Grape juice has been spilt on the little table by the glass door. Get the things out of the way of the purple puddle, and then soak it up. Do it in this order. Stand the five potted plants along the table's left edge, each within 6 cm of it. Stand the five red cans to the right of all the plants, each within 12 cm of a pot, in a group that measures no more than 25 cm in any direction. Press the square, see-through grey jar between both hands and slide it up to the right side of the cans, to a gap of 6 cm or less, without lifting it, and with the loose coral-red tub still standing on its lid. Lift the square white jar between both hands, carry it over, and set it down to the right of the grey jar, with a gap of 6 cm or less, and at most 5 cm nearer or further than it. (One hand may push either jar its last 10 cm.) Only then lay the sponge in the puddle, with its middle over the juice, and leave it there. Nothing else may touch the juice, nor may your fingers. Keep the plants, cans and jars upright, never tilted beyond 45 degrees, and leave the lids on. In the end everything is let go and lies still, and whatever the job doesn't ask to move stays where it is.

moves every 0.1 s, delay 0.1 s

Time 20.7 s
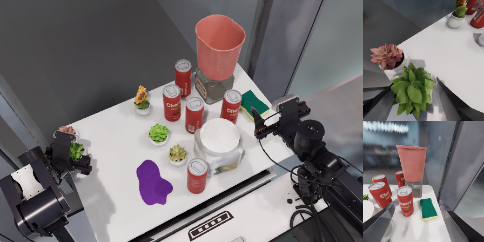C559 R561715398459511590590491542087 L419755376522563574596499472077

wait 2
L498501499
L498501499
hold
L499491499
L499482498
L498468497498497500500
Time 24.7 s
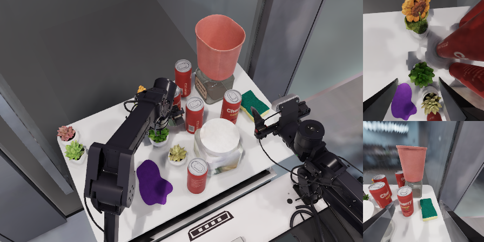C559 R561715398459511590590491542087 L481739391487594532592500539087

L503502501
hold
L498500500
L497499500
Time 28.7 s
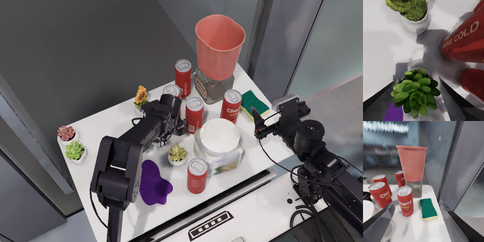C559 R561715398459511590590491542087 L482755392483591537592501540087

L499507502
L498507501
L498504500501500502460
L498501500501500502460
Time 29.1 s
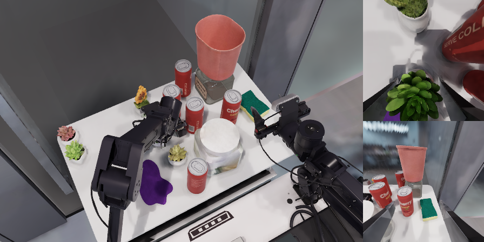C559 R561715398459511590590491542087 L482757392482591538592501540080

L498499501501500502460
L498498501500500501460
L498498501500500501460
L498498500500500501460
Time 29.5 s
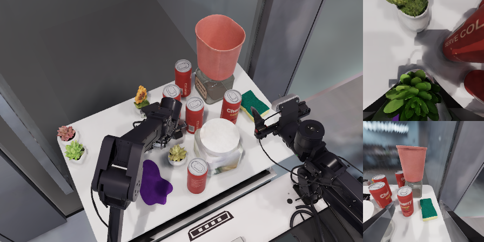C559 R561715398459511590590491542087 L482758392482591538592501540061

L498498501
L498498501
L498498501
L498498501
L498498501
L499499501
L499499501
L499498501
L499498501
L499499501
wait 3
L499499501
hold
L497490502501500500490
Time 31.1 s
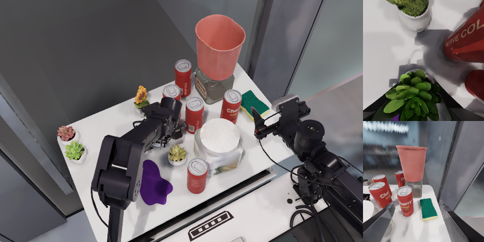C559 R561715398459511590590491542087 L482757392482591538592502540061

L495480504502500500490
L485471499
L477467494
L470477486
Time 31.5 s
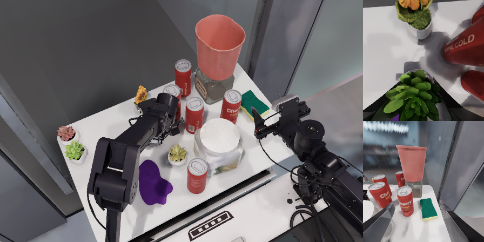C559 R561715398459511590590491542087 L479750392481590540592502540061

L469490480
L470495478
L483496488
L483496489
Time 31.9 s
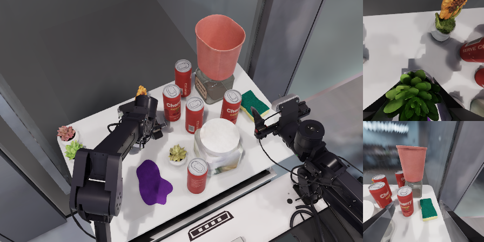C559 R561715398459511590590491542087 L466746385480590538591503541061

L479500485
L471501479
L479500488
L482500489
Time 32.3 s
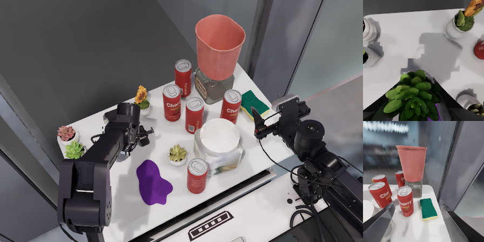C559 R561715398459511590590491542087 L456746379480590538591503541061

L480502485
L471504480
L480502488
L483503489
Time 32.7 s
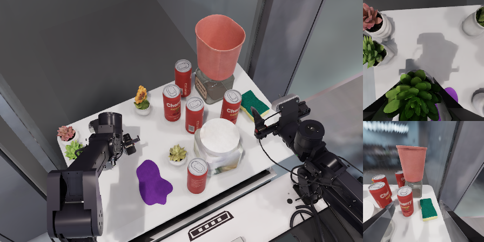C559 R561715398459511590590491542087 L446747373480590538591503541061

L480505486
L471507480
L481504488
L486506491
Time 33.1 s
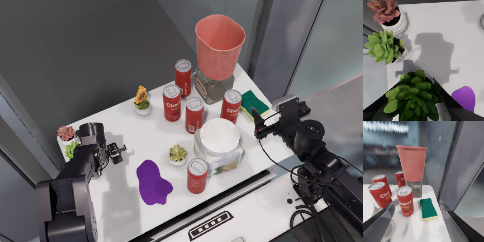C559 R561715398459511590590491542087 L437749366480590538591502542061

L486508492
L483510490
L486507493
L492507497
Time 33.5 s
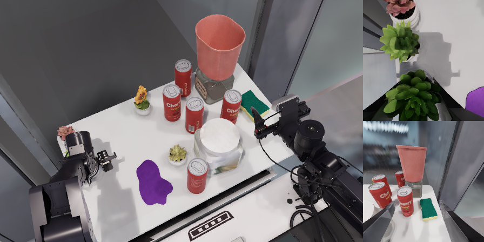C559 R561715398459511590590491542087 L430752362480590538591502541061

L495508498
L497508498
L498508498
L499508499
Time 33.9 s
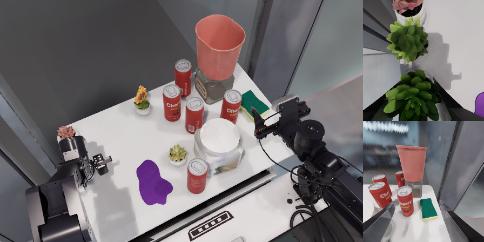C559 R561715398459511590590491542087 L427754361480590539591502541061

L500509500
L501509499
L503506499500501499490
L503504499
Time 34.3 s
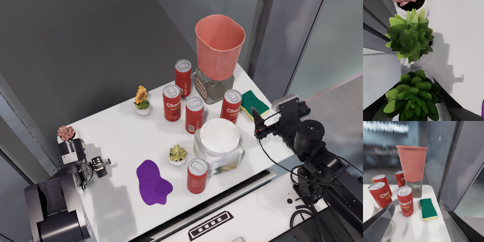C559 R561715398459511590590491542087 L426756360481590539591502541061

L503503500500501499522
L504503500500501498522
L504502500500501498519
L504502500
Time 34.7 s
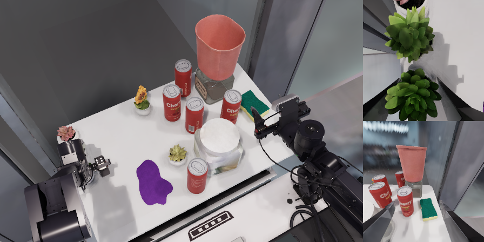C559 R561715398459511590590491542087 L426757360481590539591502540080

L504503500
L503503500
L504503500
L504502500
L503502500
L504502500
L504503500
L504503500
L504502500
L503502500
L504503500
L504503500
L503502500
L504502500
L504502500
L504503500
L504503500
L504502500
L504502500
L504503500
L504503500
L504502500
L504502500
L504494500
L504485499
L504472499
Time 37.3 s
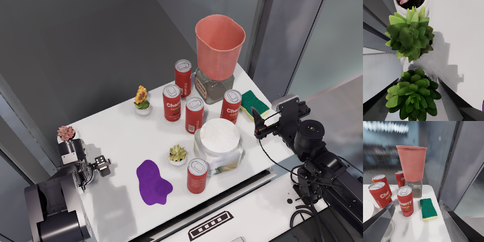C559 R561715398459511590590491542087 L426755360481590539591502540082

L505466499501502498500
L508462500503508498500
L510460502505513498500
L517472515507516498500
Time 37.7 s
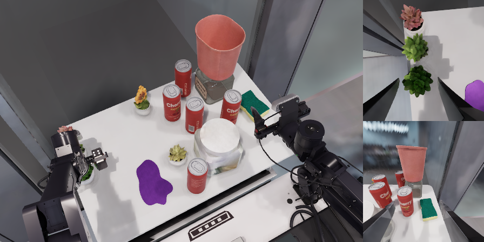C559 R561715398459511590590491542087 L426741360482589543593502536082

L523485526508517498500
L521496522505514498500
L521500525506513498500
L522501530507513498500
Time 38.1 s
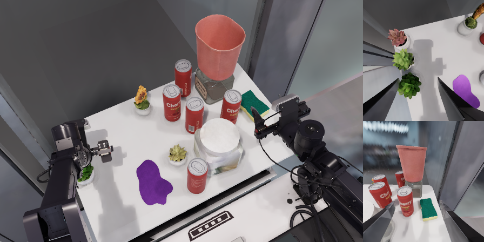C559 R561715398459511590590491542087 L432735367491585552598499519082

L524501532507513498500
L524500533508514498500
L524500534508514499500
L524500532507514498500
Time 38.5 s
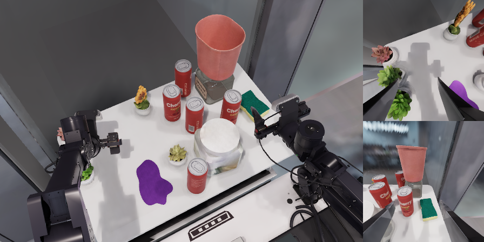C559 R561715398459511590590491542087 L439736377499581558600498505082

L525500532507514498500
L525500534508514498500
L525501531508514498500
L526501531508514498505
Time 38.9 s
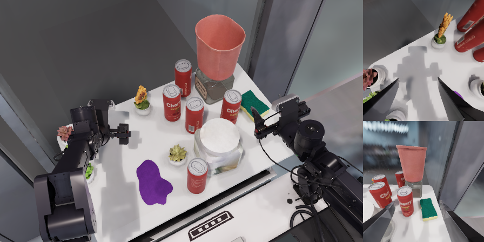C559 R561715398459511590590491542087 L447737389509576564599497489082

L526501533508515499505
L525501531507514499500
L523502527507513498500
L520503522506511498500
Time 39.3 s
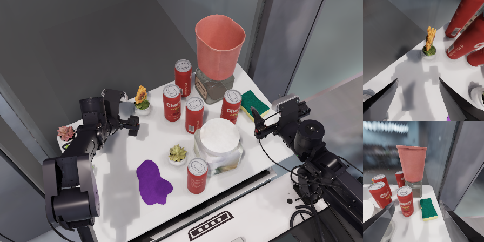C559 R561715398459511590590491542087 L455738400519571567596499474086

L518503519505510498500
L516501515504509498500
L512500510504507498500
L510501508503506498500
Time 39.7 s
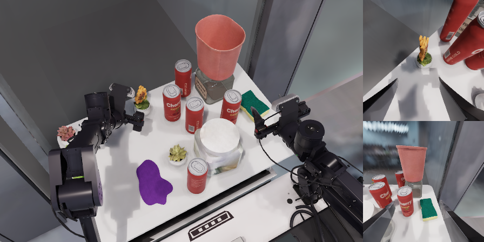C559 R561715398459511590590491542087 L459740406526568569594500465086

L510501508503505498500
L511501508503505498500
L512501507503505498500
L510500505502505498500
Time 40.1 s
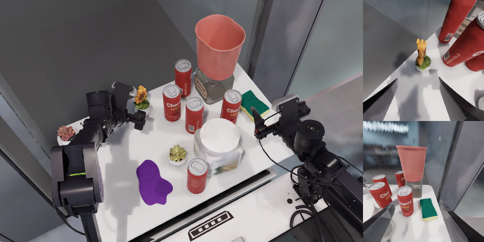C559 R561715398459511590590491542087 L460741408528566569592501461086

L509500505502505498500
L509501506502505498500
L509502505501504498500
L508500503501503498500
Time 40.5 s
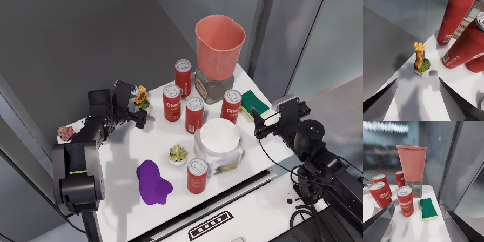C559 R561715398459511590590491542087 L462741410530566569591501459086

L507499501501503498500
L506499500501503498500
L506499500501503498500
L506499500501502498500
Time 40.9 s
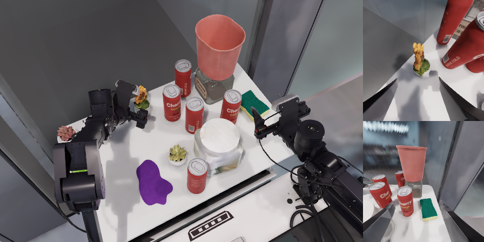C559 R561715398459511590590491542087 L462741410531565569591502458086

L505499500501502498500
L505499500501502498500
L505500500501502498500
L505500500501502498500
L505500500501502498500
L506500499500502498500
L505500499500502498500
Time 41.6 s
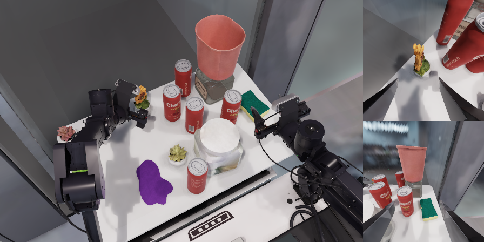C559 R561715398459511590590491542087 L462741411531565570591502458086

L505500499500502498500
L505501499500502498500
L506501499500502498500
L505500499500502498500
L505500499500502498500
L505501499500502498500
L506501499500502498500
L505500499500502498500
L505500499500502498500
L505500499500502498500
L505500499500502498500
L505501499500502498500
L505500499
L503501500
L503501500
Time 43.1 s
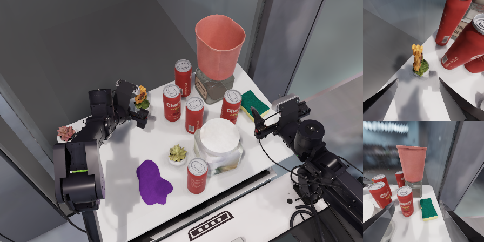C559 R561715398459511590590491542087 L463741411532565569590501457086

L505507504
L507513508
L510519514
L510520517
L506513513
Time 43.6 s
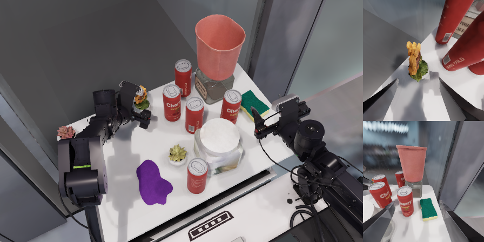C559 R561715398459511590590491542087 L465747414533565568590500456086

L505511511
L504510512
L505512512
L505510508
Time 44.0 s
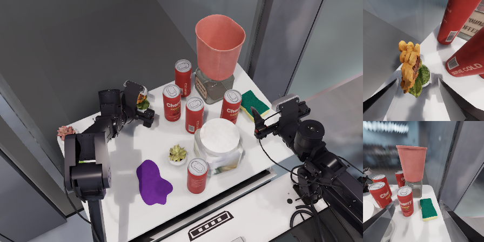C559 R561715398459511590590491542087 L467752418533565568590501456086

L503507507
L503505507
L503505507
L503505506
